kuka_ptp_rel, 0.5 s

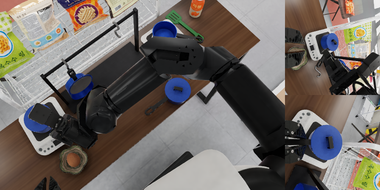R joints 90 -175 -66 -87 -137 9 -50, 519 141 111, 53 23 -81, 40 -92 0, 14. L joints 112 68 85 -151 79 16 15, 366 241 208, 73 -37 -58, -45 -89 0, 13. Camera 174 47 1040, 24 -21 -95, -66 -75 0

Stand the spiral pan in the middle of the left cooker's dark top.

R: PTP_REL {A1 4.12, A2 0.61, A3 -2.96, A4 1.65, A5 3.94, A6 2.05, A7 -1.17}
R: GRIP(0.0)
L: GRIP(13.5)
